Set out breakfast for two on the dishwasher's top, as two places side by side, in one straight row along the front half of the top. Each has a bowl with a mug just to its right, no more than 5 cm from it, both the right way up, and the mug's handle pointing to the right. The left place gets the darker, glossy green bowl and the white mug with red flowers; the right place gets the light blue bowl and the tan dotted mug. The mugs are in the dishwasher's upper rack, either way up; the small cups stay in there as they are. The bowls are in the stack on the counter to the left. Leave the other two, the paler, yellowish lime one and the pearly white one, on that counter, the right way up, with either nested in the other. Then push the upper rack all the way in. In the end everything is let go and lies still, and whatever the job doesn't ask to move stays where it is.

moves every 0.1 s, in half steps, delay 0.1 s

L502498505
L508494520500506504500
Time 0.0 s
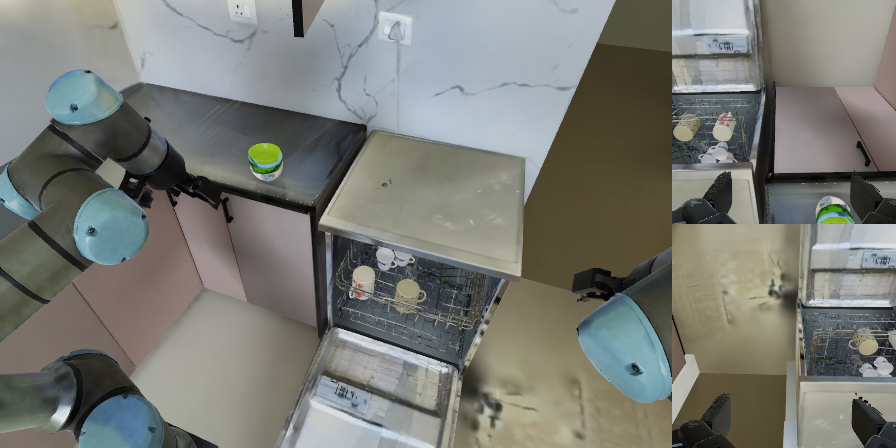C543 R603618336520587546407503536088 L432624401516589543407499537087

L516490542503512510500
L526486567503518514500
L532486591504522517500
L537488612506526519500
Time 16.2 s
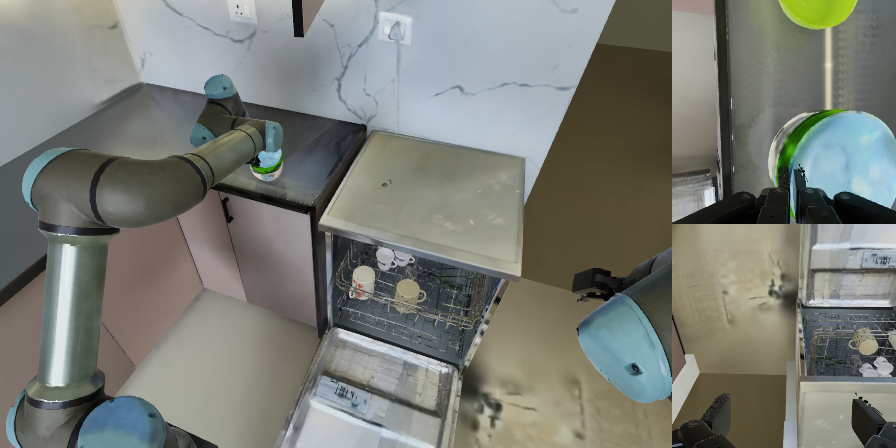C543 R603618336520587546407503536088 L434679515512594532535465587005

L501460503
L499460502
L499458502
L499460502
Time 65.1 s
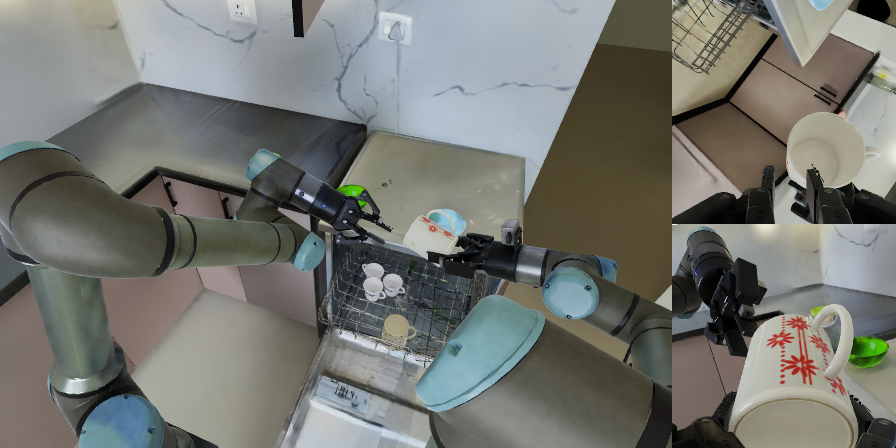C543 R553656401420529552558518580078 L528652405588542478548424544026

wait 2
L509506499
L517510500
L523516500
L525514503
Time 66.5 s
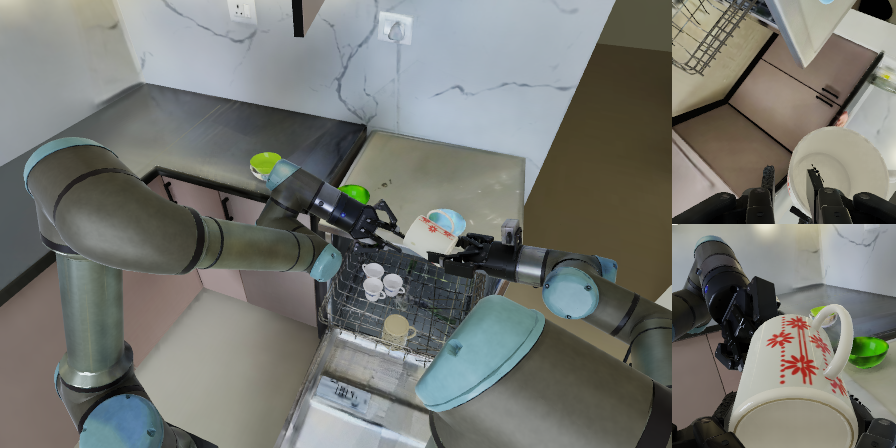C543 R553656401420529552558518580078 L539659404588542478548424544026

L526514495
L526512495
L518508496500500500474
L509504499500500500474
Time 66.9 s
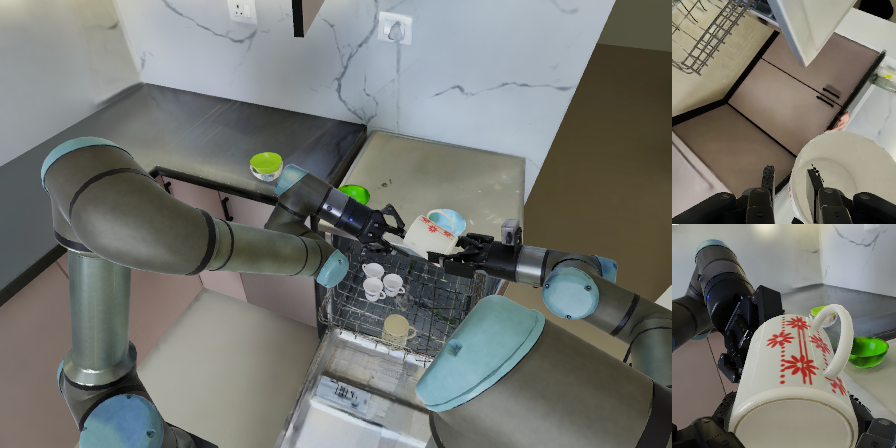C543 R553656401420529552558518580078 L543661403588542478548424544025

L501500503500500500475
L500500500500500500492
L502500501500500500491
L502500501500500500491
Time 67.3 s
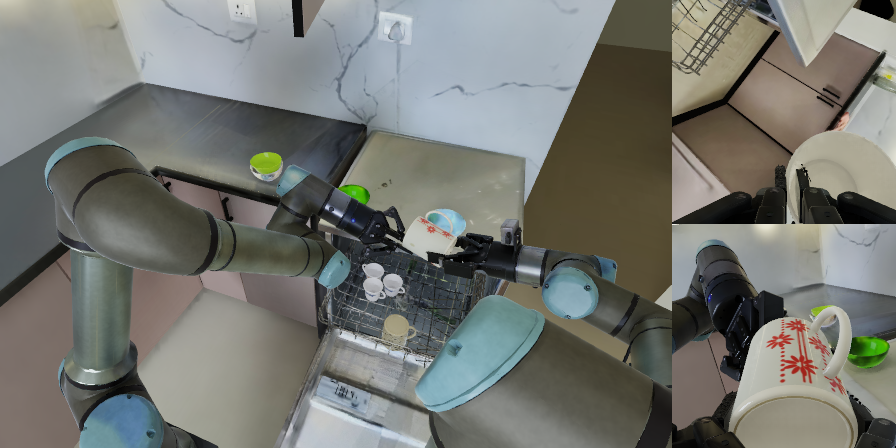C543 R553656401420529552558518580078 L544661403588542478548424544009

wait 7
L498500499
R500500500500498500514
R500500500500498500511 L500500500
R500500500500500500511 L500498500
R501500498500500500510
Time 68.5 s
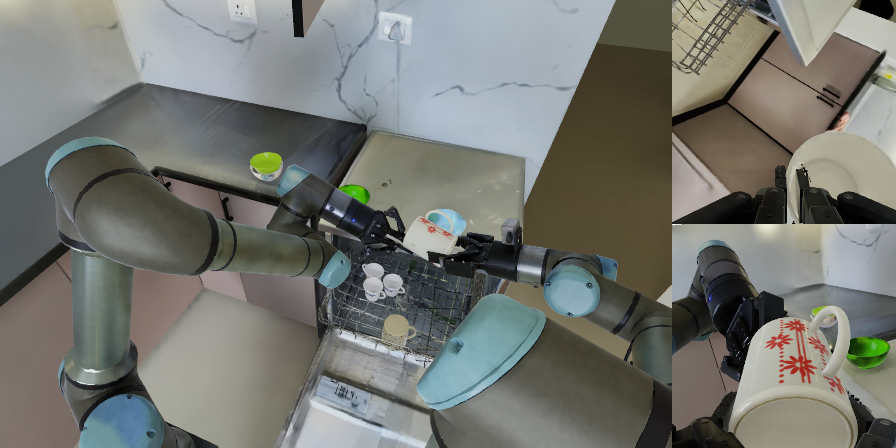C543 R553656401419529551557518580088 L544661403588542478548424544007

R507498494 L492498505500500500493
R513494488 L486496510501500498493
R515496488 L485494512501500498493
R513494488 L488494510
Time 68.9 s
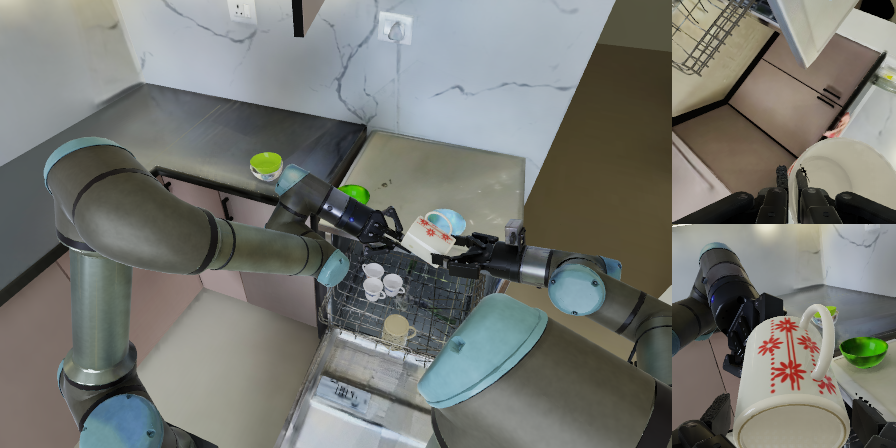C543 R555656400419529551557518580088 L542661404588542478548424544007

R512496490 L488496510
R513494488 L488494510
R510496491 L488494508
R510488491 L489486507
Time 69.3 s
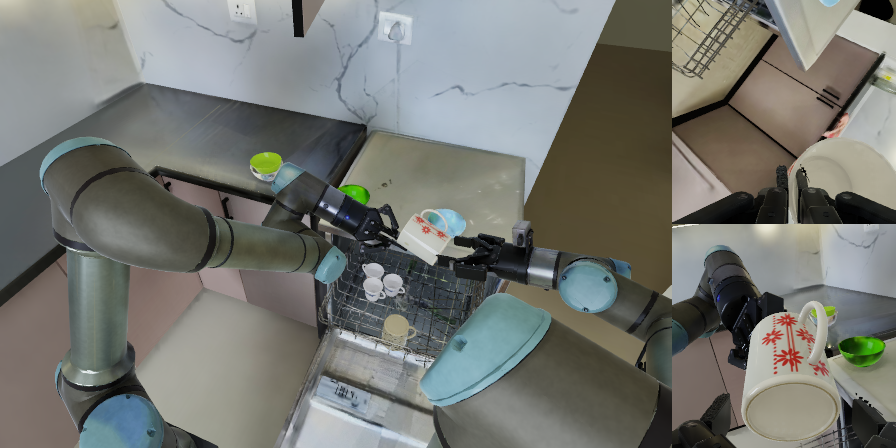C543 R558655398419529551557518580088 L540661406588542477548424545007

R512480492 L488478508
R512472490 L490470509
R510470491 L490468509
R507478494 L492474505
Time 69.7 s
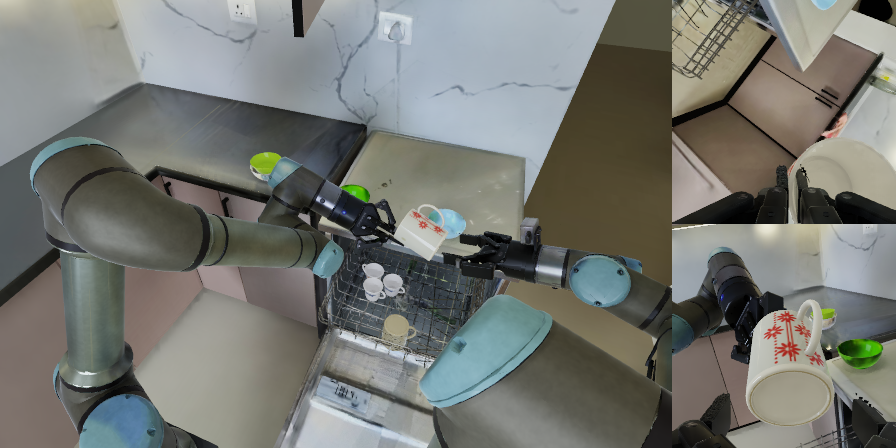C543 R560651397419529551557518580088 L538658407588542477548424545007

R503488497 L495484502
L497492501
L500494500
L500494500
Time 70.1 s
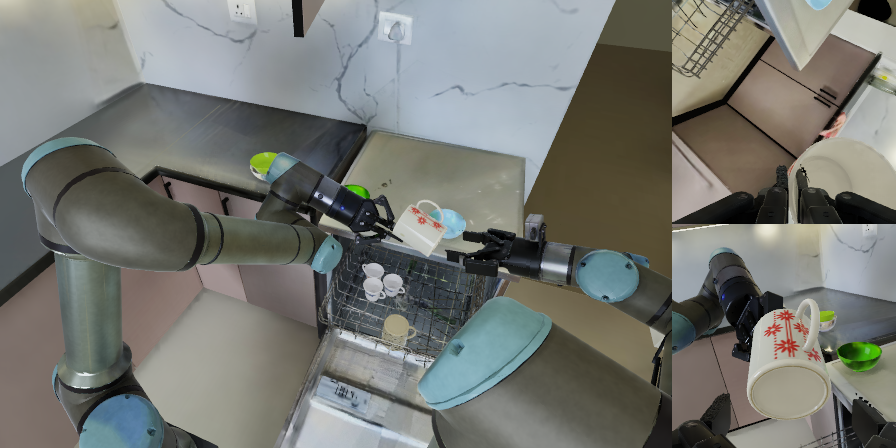C543 R560649397419529551557518580088 L538656407588542478548424544007

L500494500
L500494500
L500496500
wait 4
L502502507501500503493
L510512525507498505493
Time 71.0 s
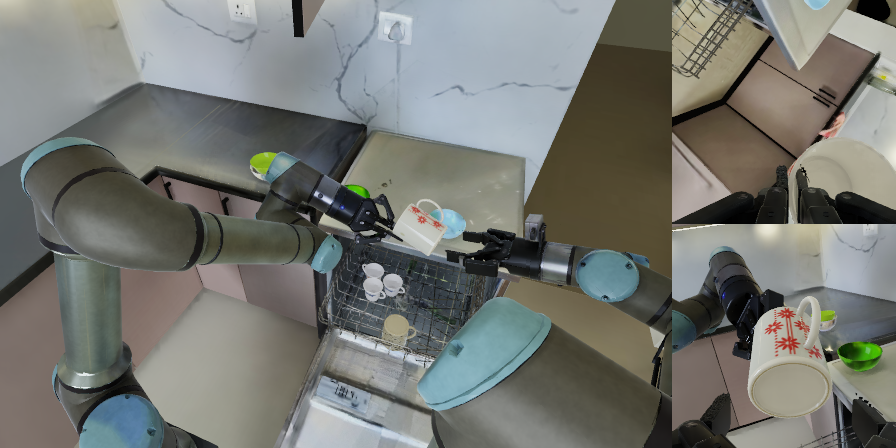C543 R560649397419529551557518580088 L538656407588542478548424544007

L518526554517496513493
L528542581525492518493
L530554603533492527493
L528562619539492534493
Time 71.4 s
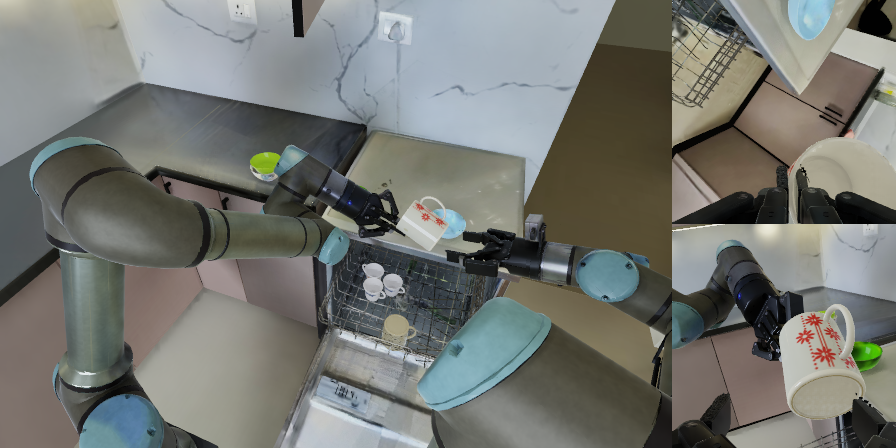C543 R560649397419529551557518580088 L542662420584553487554424536007

L521566632545496540493
L511568636547500545493
L498564638549504552493
L484558635547508556493
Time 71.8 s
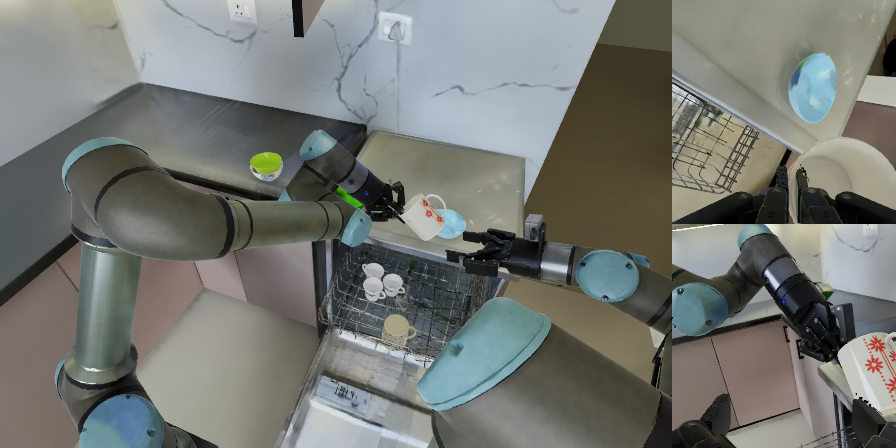C543 R560649397419529551557518580088 L544673444566575507573434516007

L472546626546512560493
L463536616542514560493
L458524606538516559493
L457514593533518555493
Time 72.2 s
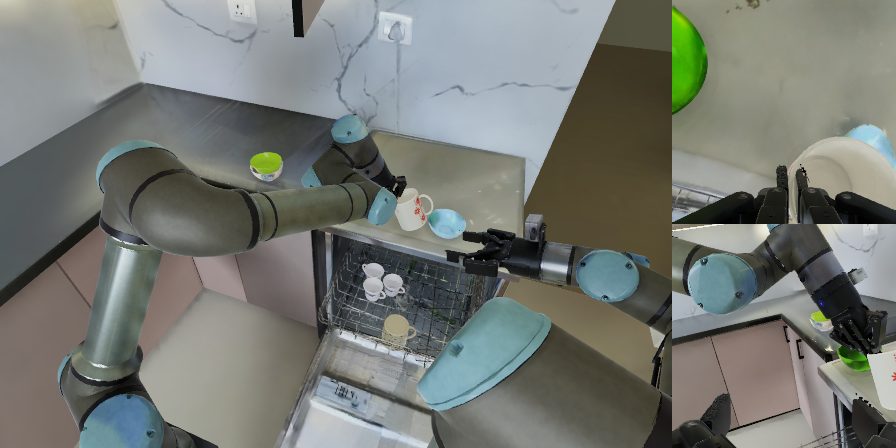C543 R560649397419529551557518580088 L538679466536590526593464494007

L458504578526518550493
L462498561520516544493
L470496546515512533493
L481498527509508521493
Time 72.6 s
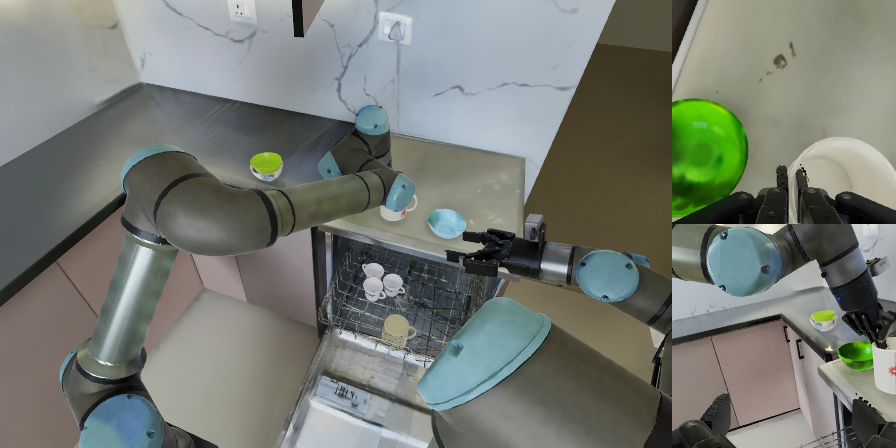C543 R560649397419529551557518580088 L531679478514592536598492481007

L493500512503502510493
L499504502
L500504500
L500504500
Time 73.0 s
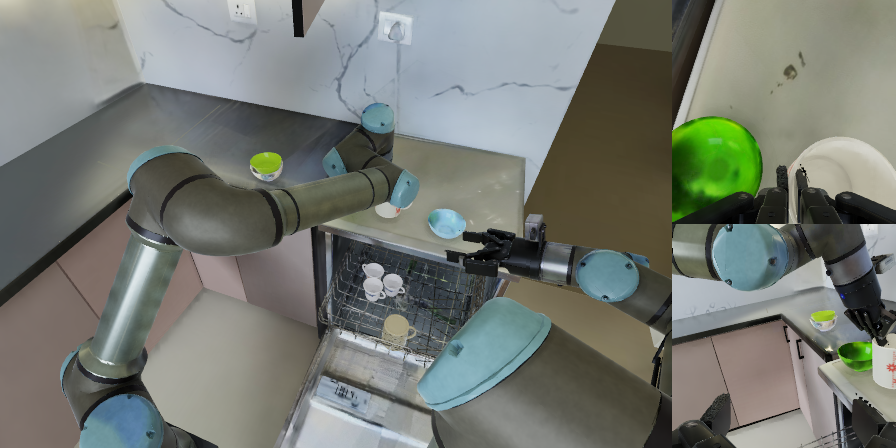C543 R560649397419529551557518580088 L531678480511592538598496480007

L498504499
L498504499
L498504499
L500504500
L500504500
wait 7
L498510499
L498520499
L500526500
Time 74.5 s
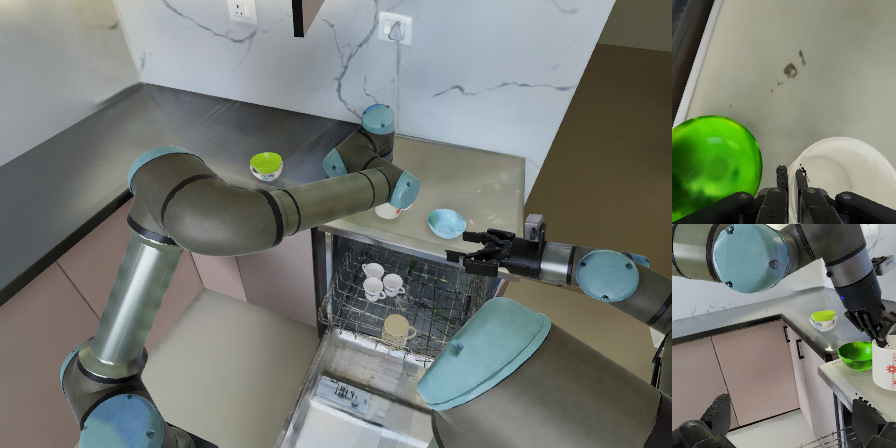C543 R560649397419529551557518580088 L531680480511592537598497480007

L500526500
L500522500
L498520499
L500516500
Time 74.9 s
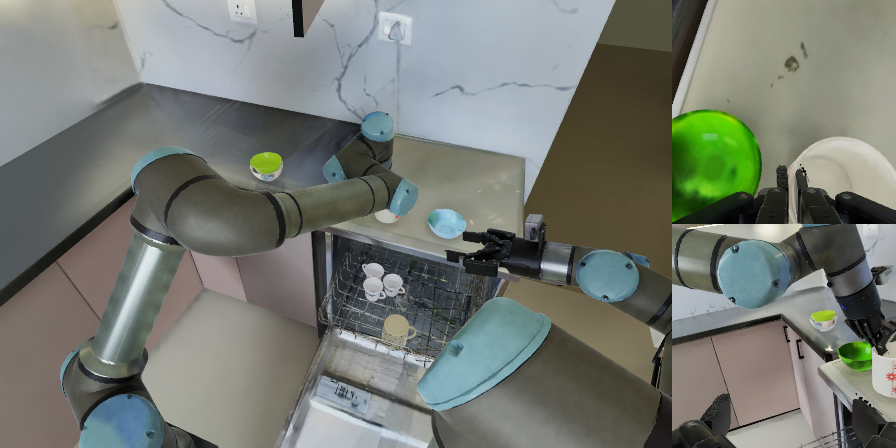C543 R560649397419529551557518580088 L531684480511592537598497480007

L500514500
L500508500500500500519
L500504500500500500519
L500500500500500500519
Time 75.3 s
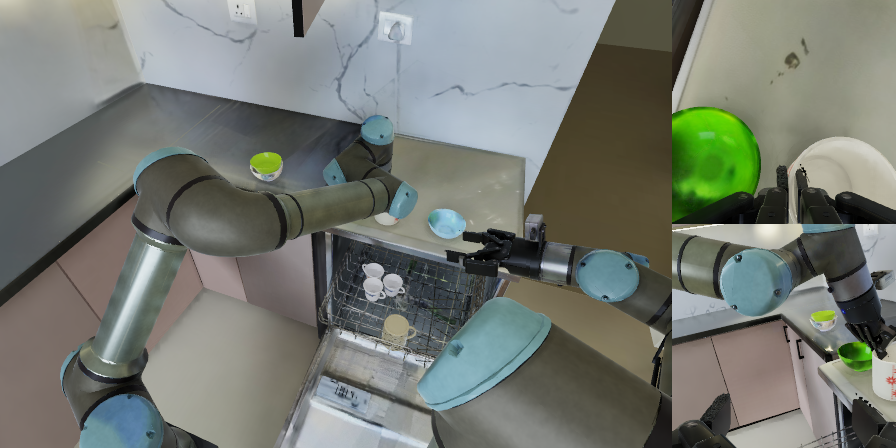C543 R560649397419529551557518580088 L531686480511592538598497480018

L500500500500500500507
L498490495
L497480490
L496470488
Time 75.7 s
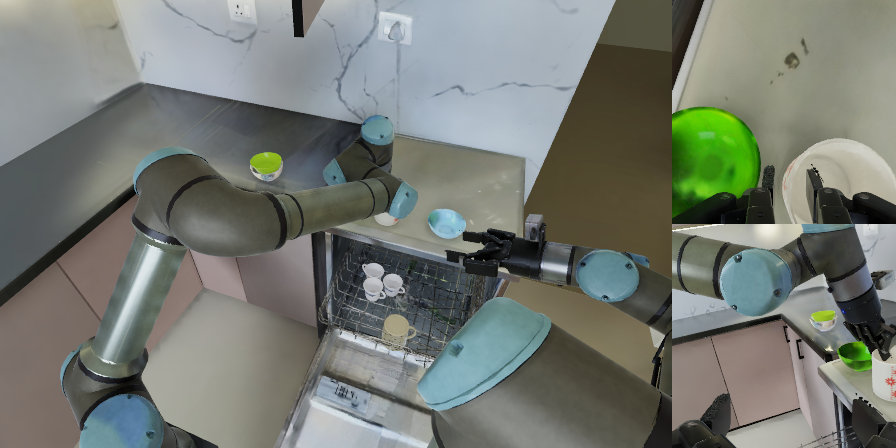C543 R560649397419529551557518580088 L531685479511592537598497480026

L495466490
L497468490
L497466490
L498466493
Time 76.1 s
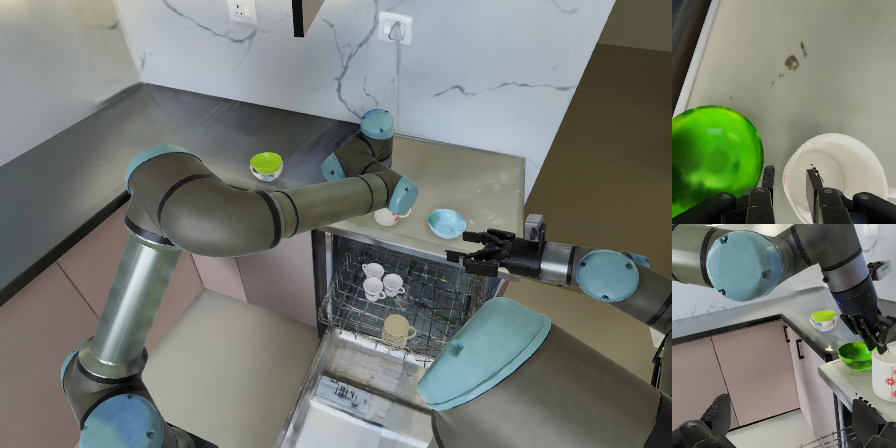C543 R560649397419529551557518580088 L530680477510592537598497480026

L500462496
L499462497
L499462497
L498472499
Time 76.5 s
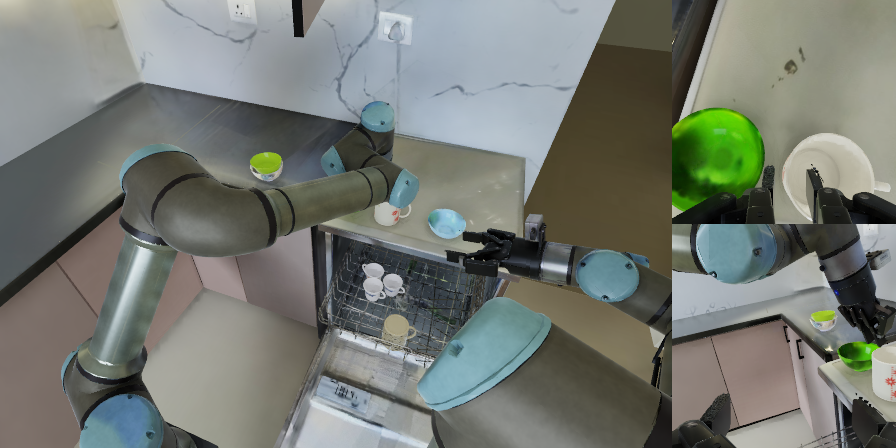C543 R560649397419529551557518580088 L530674476510592537598497480026

L500484500
L500494500
L500494500
L500494500
L500496500
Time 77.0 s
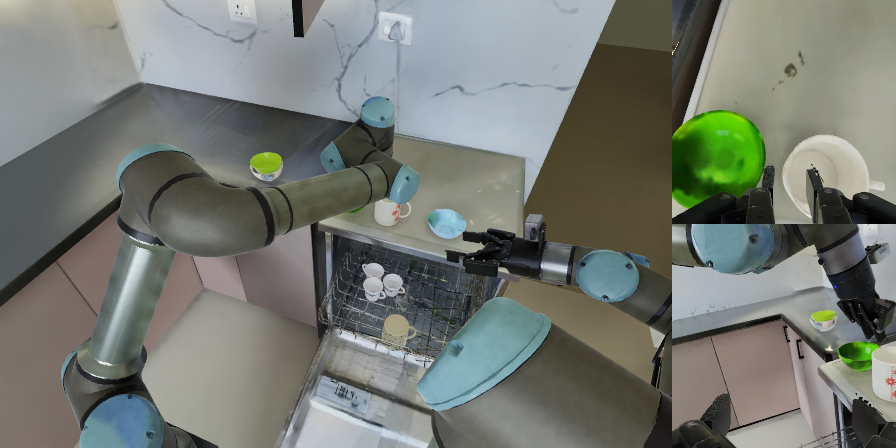C543 R560649397419529551557518580088 L530673476510592537598497480026

hold
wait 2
L504506482499504502500
L513522437497512503500
L517544380495524507500
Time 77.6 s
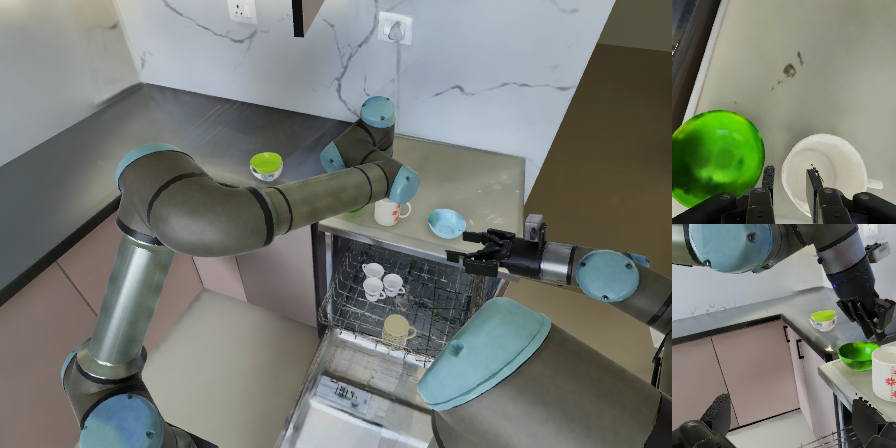C543 R560649397419529551557518580088 L530674473511592537598498478026

L514558343493530506500
L504558346493528506500
L499542389494520504500
L497522445497510503500
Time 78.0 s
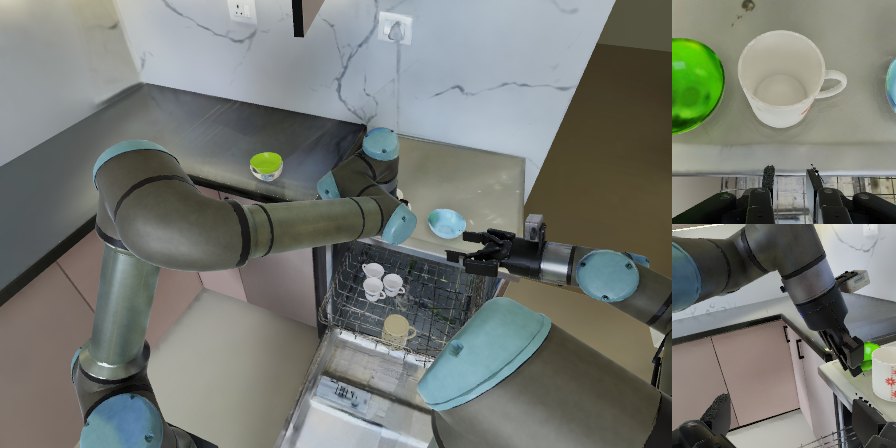C543 R560649397419529551557518580088 L532683447513594531593500462026

L499506487
hold
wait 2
L512536490497508501500
L539624465493528506500
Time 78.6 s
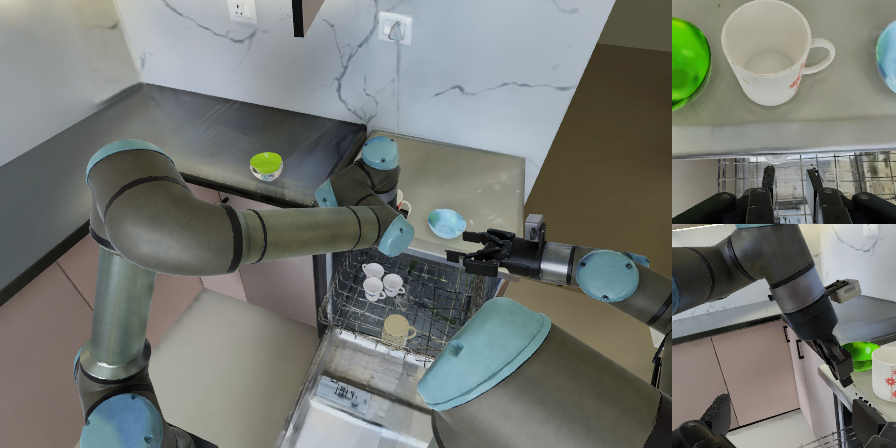C543 R560649397419529551557518580088 L532684445513594531592500460026

L565738424489554513500
L547694436489544511500
L537722411488552510500
L521736393488558510500
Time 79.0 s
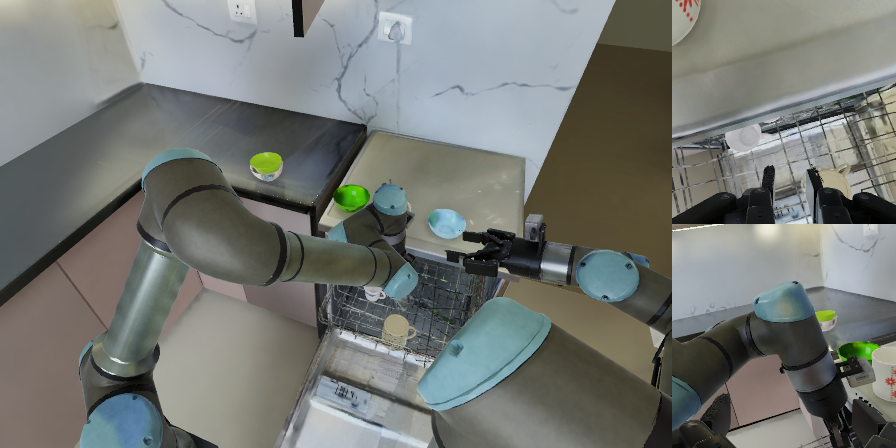C543 R560649397419529551557518580088 L541716435515597521578502437026

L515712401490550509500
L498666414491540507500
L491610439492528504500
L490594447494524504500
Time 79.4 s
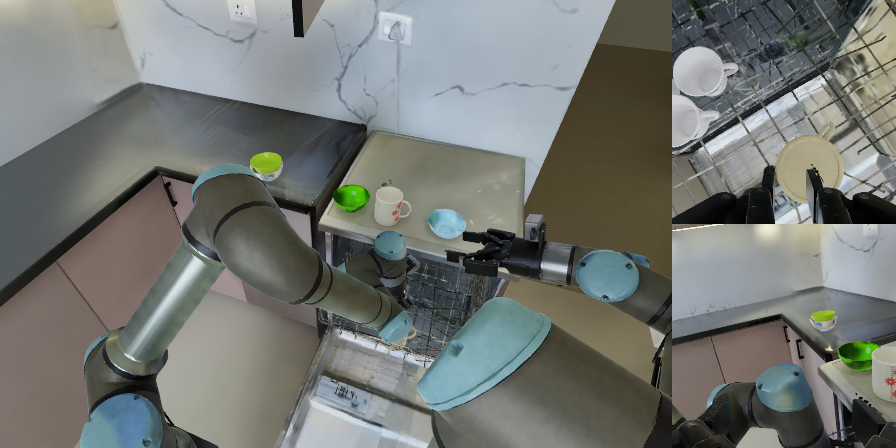C543 R560649397419529551557518580088 L543753417515598510555500416026

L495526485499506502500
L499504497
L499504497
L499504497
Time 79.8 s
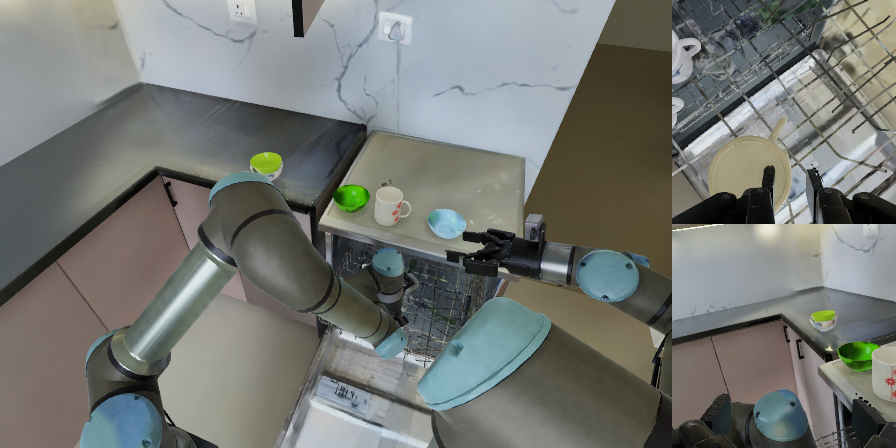C543 R560649397419529551557518580088 L542756415515598509553500415026

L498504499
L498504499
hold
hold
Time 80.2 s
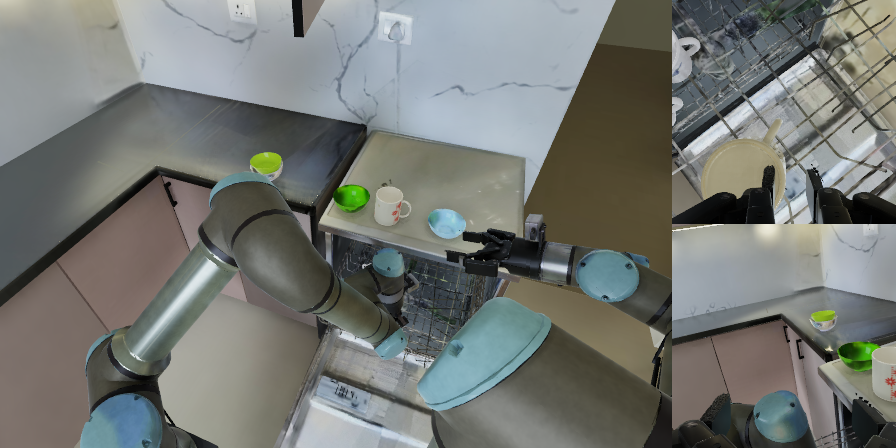C543 R560649397419529551557518580088 L542756415514598509553500415026

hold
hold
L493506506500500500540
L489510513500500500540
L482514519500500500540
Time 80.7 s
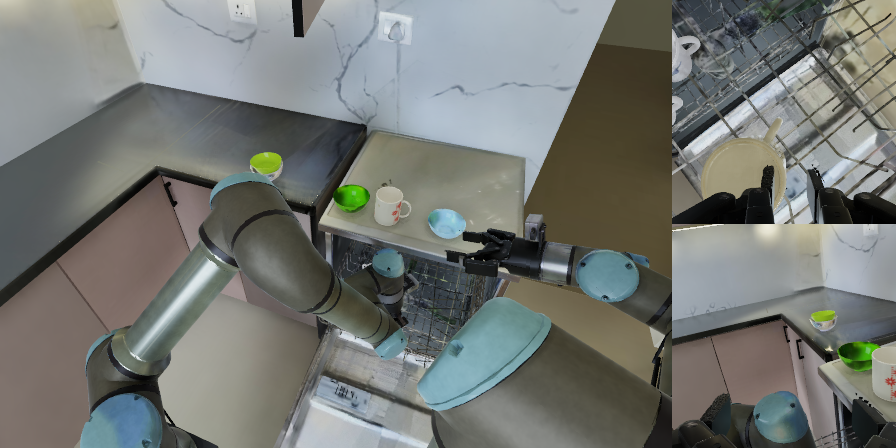C543 R560649397419529551557518580088 L541757416514599510553501415040

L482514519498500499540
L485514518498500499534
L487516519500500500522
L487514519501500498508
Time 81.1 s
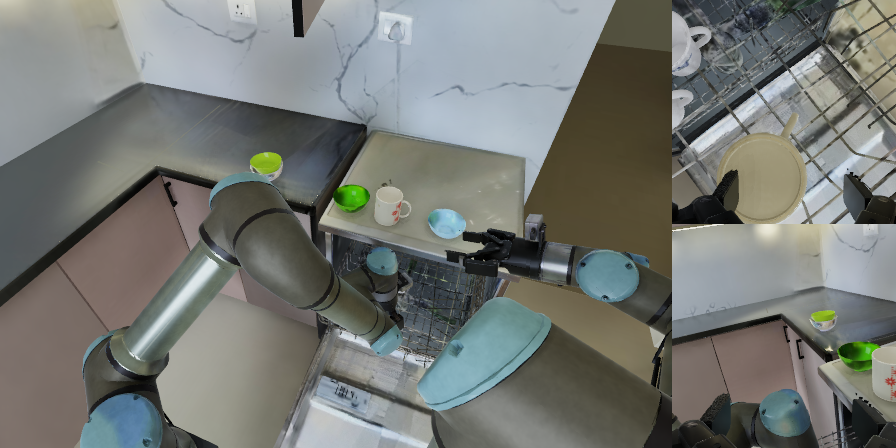C543 R560649397419529551557518580088 L538760419514599509553500415087

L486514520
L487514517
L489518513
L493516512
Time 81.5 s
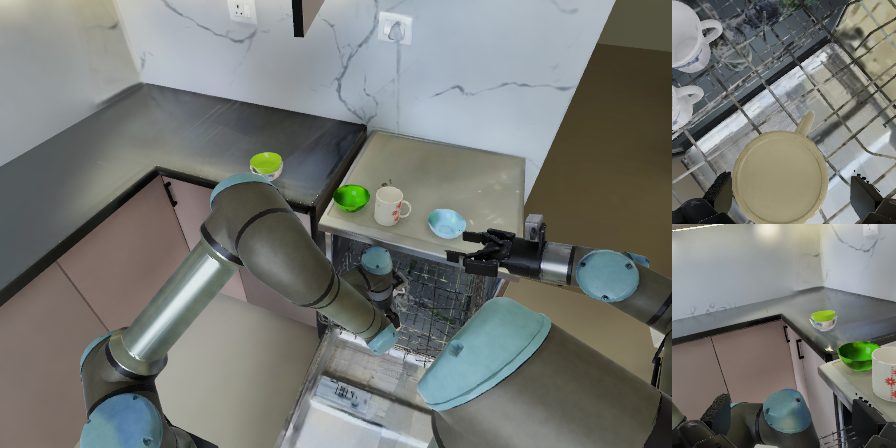C543 R560649397419529551557518580088 L536763422515598509553500415087

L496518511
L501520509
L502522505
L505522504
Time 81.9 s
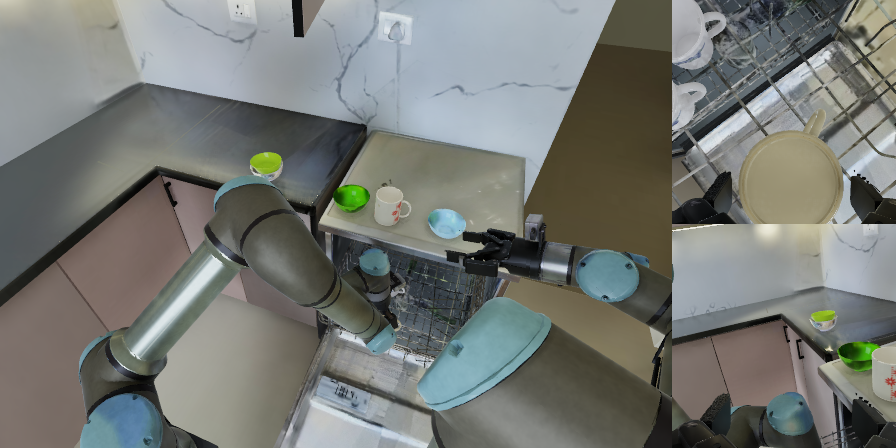C543 R560649397419529551557518580088 L535767423515598509553500415087

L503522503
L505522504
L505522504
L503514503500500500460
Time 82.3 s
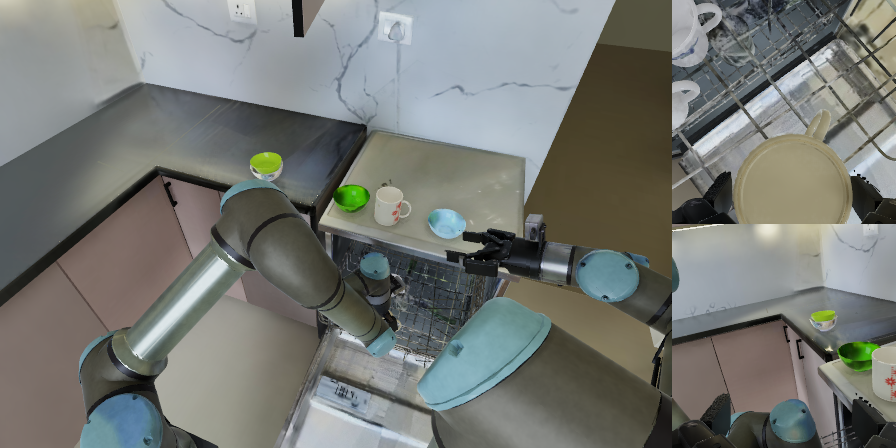C543 R560649397419529551557518580088 L536771424515598509553500415087

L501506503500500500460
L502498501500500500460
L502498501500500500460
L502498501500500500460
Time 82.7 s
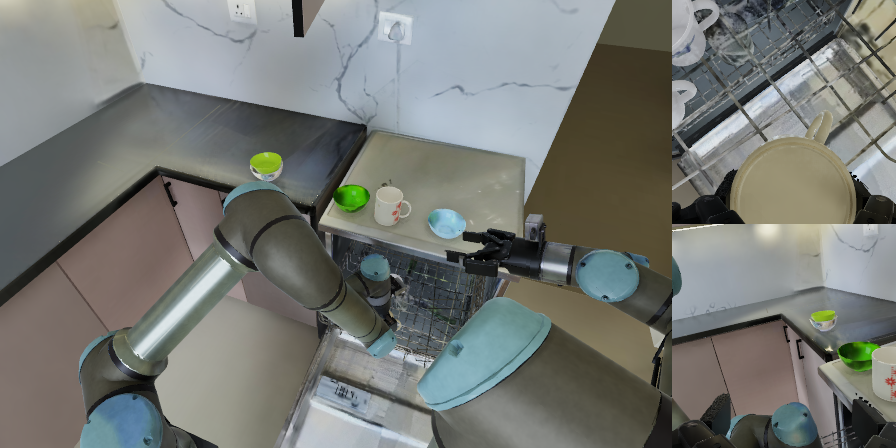C543 R560649397419529551557518580088 L536772424515599509553500415077

L502498501500500500460
L502488501
L502478501
L501470503
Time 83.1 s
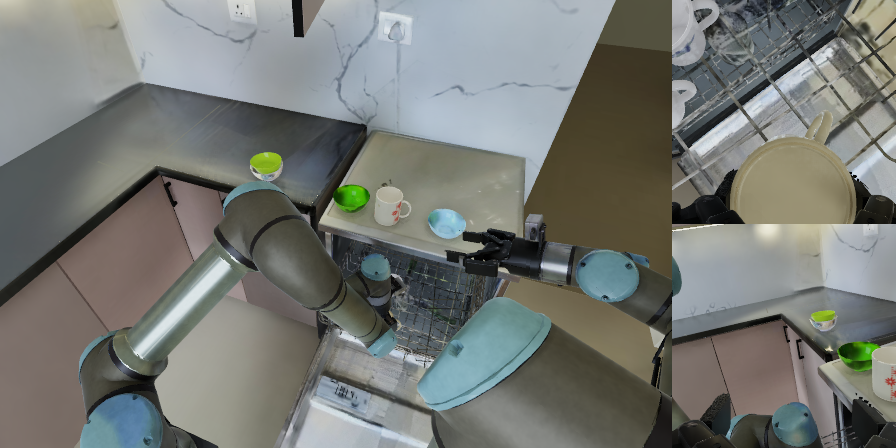C543 R560649397419529551557518580088 L536771424514599509553500415077

L501470503
L501470503
L500468500
L500466500
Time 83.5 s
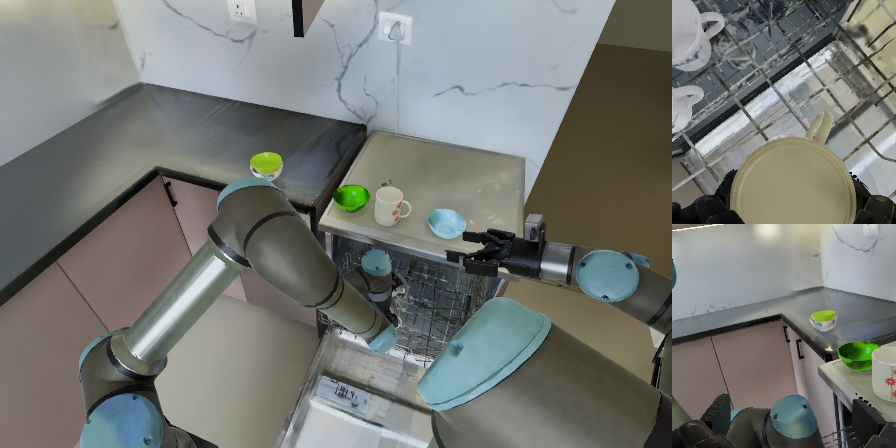C543 R560649397419529551557518580088 L536766424514599509553500415077

L500466500
L501466503
L501468503
L501478503
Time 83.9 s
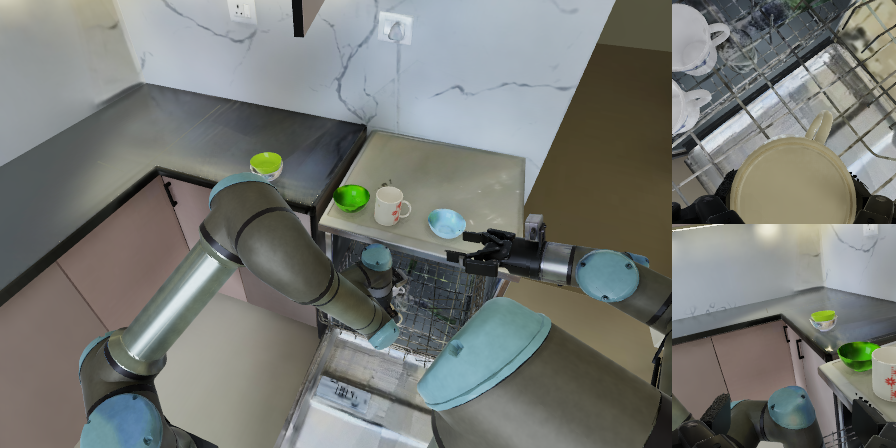C543 R560649397419529551557518580088 L536761424514599509553500415077

L501488503
L501496503
L501496503
L502496501
L502496501
hold
